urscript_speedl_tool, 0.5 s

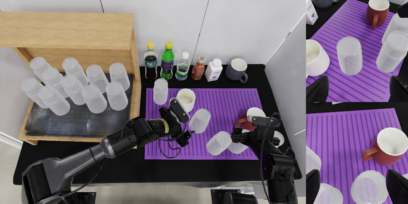R 331 660 234, 9 71 70, 99 0 -13, 76. L 108 634 246, 66 66 35, 48 -1 -88, 70. Camera 865, -1 89 46, 100 1 0

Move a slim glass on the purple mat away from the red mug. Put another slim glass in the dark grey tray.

speedl(in_tool([-0.018, 0.123, 0.003, -0.37, -0.02, 0.39]), a=5) # right
rq_move(61) # right
speedl(in_tool([0.033, 0.093, 0.111, -0.14, 0.02, 0.11]), a=5) # left
rq_move(79) # left
